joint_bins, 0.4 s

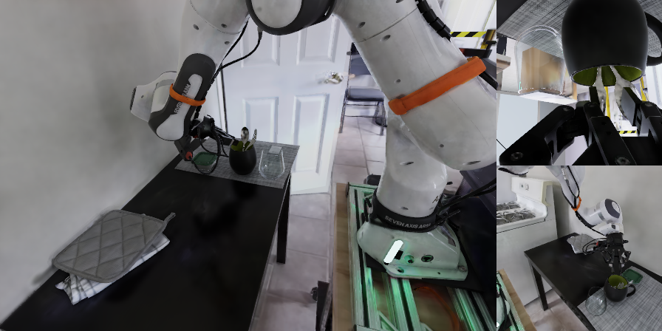R joints 13 37 -24 -101 -29 100 140, 488 -235 144, -57 -59 -58, 71 -71 3, 30. Camera 182 496 534, 28 -80 -53, -95 -30 -4

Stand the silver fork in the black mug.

133 124 127 144 129 107 121 85
